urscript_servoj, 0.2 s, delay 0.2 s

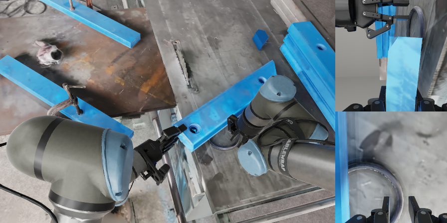R joints -68 -97 -134 -39 92 81, 421 -345 29, 0 0 -100, -86 -51 0, 28. L joints -114 -153 -111 78 54 93, 473 -152 61, 48 -87 -8, -4 7 -100, 35. Camera 103 38 814, 51 -18 -84, -19 -98 9
servoj([-1.1887, -1.6908, -2.3360, -0.6733, 1.5975, 1.4193]) # right
rq_move(172) # right
servoj([-1.9905, -2.6652, -1.9295, 1.3698, 0.9469, 1.6165]) # left
rq_move(154) # left

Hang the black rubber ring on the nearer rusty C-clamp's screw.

servoj([-1.1860, -1.7212, -2.3526, -0.6266, 1.5976, 1.4129]) # right
servoj([-1.9743, -2.6540, -1.9282, 1.3544, 0.9190, 1.6200]) # left
rq_move(254) # left
